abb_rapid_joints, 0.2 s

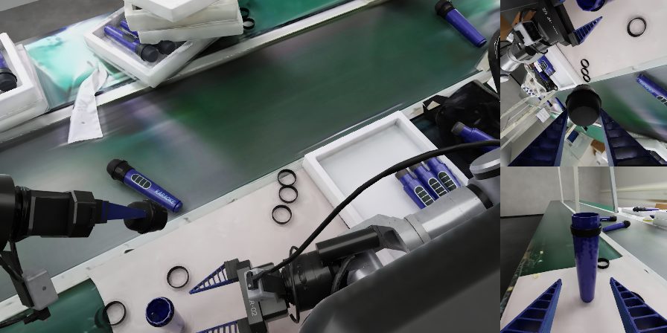R joints -35 -24 86 -88 -59 -16 -120, 210 208 99, 22 97 -10, 98 -22 0, 66. L joints -49 89 -50 -89 141 73 -58, 340 236 264, -10 -70 -71, 54 56 -63, 43. Camera 76 176 751, 46 -23 -86, -45 -89 0
T_ROB_R: MoveAbsJ [-34.9,-23.7,85.6,-88.3,-58.7,-15.7,-119.9], vmax, fine, tool0;
T_ROB_R: g_MoveTo 66.3;
T_ROB_L: MoveAbsJ [-49.3,88.6,-50.3,-89.4,141.4,73.0,-57.8], vmax, fine, tool0;
T_ROB_L: g_MoveTo 43.3;

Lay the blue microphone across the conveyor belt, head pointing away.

T_ROB_R: MoveAbsJ [-34.7,-18.0,83.8,-83.2,-59.1,-14.1,-120.9], vmax, fine, tool0;
T_ROB_R: g_MoveTo 66.1;
T_ROB_L: g_MoveTo 0.0;
